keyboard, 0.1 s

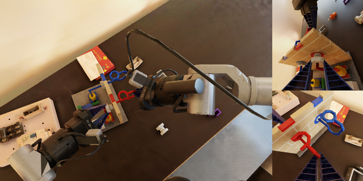R -6 679 246, -65 72 25, 36 -1 93, 7. L -106 683 183, 65 34 68, 29 71 -64, 30. Camera 810, 0 94 35, 100 0 0

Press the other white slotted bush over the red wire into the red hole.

R> x7 L> f2 w3 x30
